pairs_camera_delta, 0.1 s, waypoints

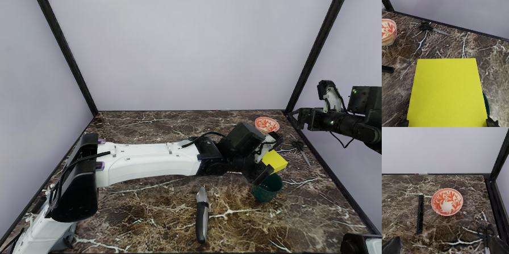R 394 -40 577, -11 -24 96, 99 -1 12, 91. L 222 117 523, 75 20 63, 42 59 -69, 59. Camera 581, -1 -76 -65

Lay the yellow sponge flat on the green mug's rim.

R: position x=+0 y=+0 z=+0 | L: position x=+12 y=+22 z=+2 rotation rx=-0.3 ry=+2.3 rz=+2.8 grip=-4
